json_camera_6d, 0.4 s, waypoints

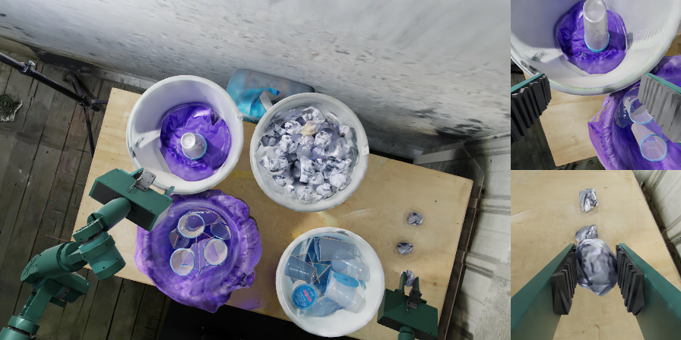R 450 322 1272, 30 -63 72, 93 36 -7, 31. L -243 31 1049, 18 -26 95, 86 51 -2, 79. Camera 1384, 0 -4 -100
{"right": {"position": [0.450, 0.322, 1.272], "rotation": [0.212, -0.688, -0.694, 0.932, 0.357, -0.069], "gripper": 0.031}, "left": {"position": [-0.243, 0.031, 1.049], "rotation": [0.476, -0.821, -0.316, 0.861, 0.508, -0.022], "gripper": 0.079}}

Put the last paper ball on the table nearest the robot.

{"right": {"position": [0.442, 0.344, 1.336], "rotation": [0.218, -0.689, -0.692, 0.928, 0.366, -0.072], "gripper": 0.000}, "left": {"position": [-0.241, 0.032, 1.050], "rotation": [0.471, -0.827, -0.307, 0.864, 0.503, -0.029], "gripper": 0.078}}
